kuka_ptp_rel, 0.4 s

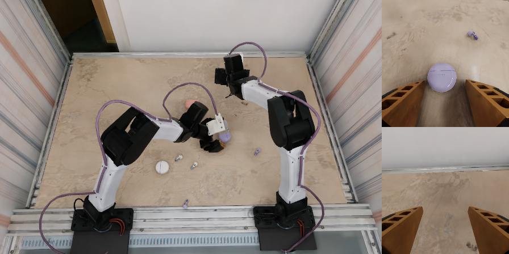R joints 19 122 86 -4 17 14, 556 -163 100, 78 -4 -62, -6 -100 0, 79. L joints -45 125 69 10 29 24, 306 -111 13, 9 -77 -64, -99 -13 2, 66. Camera -177 17 950, 49 -1 -87, -2 -100 1

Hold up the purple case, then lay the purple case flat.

L: PTP_REL {A1 -0.32, A2 0.83, A3 0.56, A4 0.51, A5 -0.19, A6 -0.38}
L: GRIP(66.8)
